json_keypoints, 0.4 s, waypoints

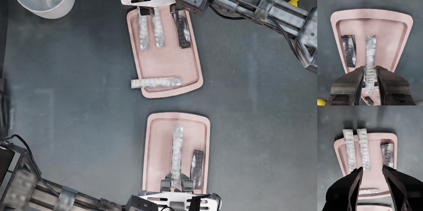R 236 10 88, 0 -1 -100, 14 -99 1, 31. L -127 -25 70, 33 0 -94, 2 100 0, 17. Camera -8 -11 854, 5 3 -100, 2 -100 -3
{"right": {"points": [235.5, 11.3, 208.2, 232.3, 35.6, 88.0, 239.3, -14.8, 88.4]}, "left": {"points": [-166.5, -24.8, 183.7, -126.5, -6.6, 70.5, -127.1, -43.8, 70.4]}}

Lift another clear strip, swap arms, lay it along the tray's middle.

{"right": {"points": [237.8, 27.1, 165.8, 232.8, 50.8, 45.6, 242.6, 1.3, 46.0]}, "left": {"points": [-193.5, -24.2, 146.1, -152.2, -9.4, 33.3, -153.0, -40.0, 33.2]}}
